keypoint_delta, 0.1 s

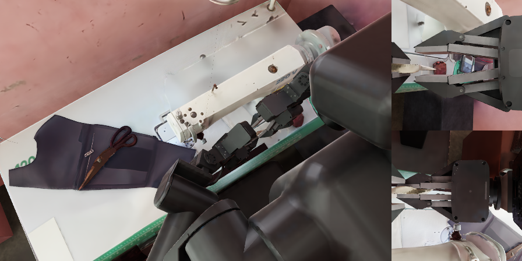R 174 732 232, -39 88 -28, -59 0 81, 26. L 155 771 214, 68 55 49, 58 0 -81, 9. Camera 939, 0 96 29, 100 0 0

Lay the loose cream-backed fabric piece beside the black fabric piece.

R536532512456489519479487513 L473497476489499517498499501
